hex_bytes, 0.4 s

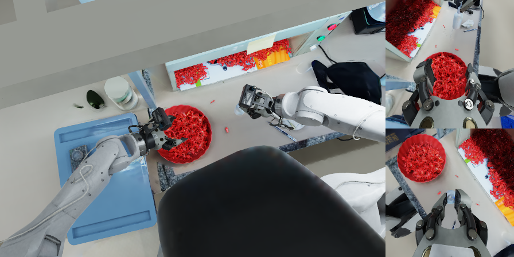R 181 847 242, -66 72 22, 31 -1 95, 17. L -47 847 151, 80 46 40, 51 -15 -85, 74. Camera 1040, 0 98 18, 100 0 0

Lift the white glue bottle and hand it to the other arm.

A1B5DD9468C27F0756FFF95A886B9F656A09A58613
